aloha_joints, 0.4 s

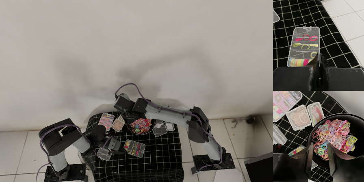R joints 64 127 113 -52 14 28, 244 41 108, 40 25 -88, 55 -84 0, 32. L joints -53 108 17 65 55 21, 81 74 26, -34 -91 -24, -94 35 1, 1. Camera -137 14 993, 54 -2 -84, -7 -100 -2
[-0.919, 1.881, 0.302, 1.131, 0.961, 0.368, 0.01, 1.112, 2.212, 1.977, -0.907, 0.248, 0.482, 0.37]

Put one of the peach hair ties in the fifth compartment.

[-0.919, 1.881, 0.302, 1.131, 0.961, 0.368, 0.00, 1.095, 2.228, 1.902, -0.857, 0.208, 0.479, 0.38]
